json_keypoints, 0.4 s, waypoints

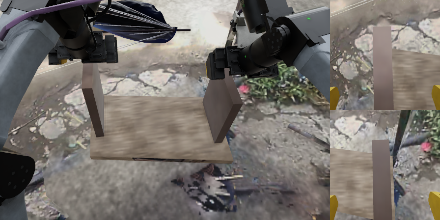R 421 -154 252, 48 17 -86, 16 -98 -10, 93. L 441 199 276, 47 16 -87, 14 -98 -10, 93. Camera 3 -1 704, 55 2 -83, 1 -100 -2
{"right": {"points": [362.6, -173.8, 355.0, 411.8, -98.4, 257.6, 429.7, -209.4, 246.3]}, "left": {"points": [384.2, 180.0, 380.6, 448.8, 143.6, 270.6, 432.5, 254.8, 282.3]}}

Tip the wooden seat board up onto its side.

{"right": {"points": [396.3, -161.9, 320.5, 437.3, -88.3, 218.0, 454.4, -199.5, 207.3]}, "left": {"points": [418.3, 191.5, 346.3, 475.1, 154.1, 232.4, 459.2, 265.4, 244.0]}}
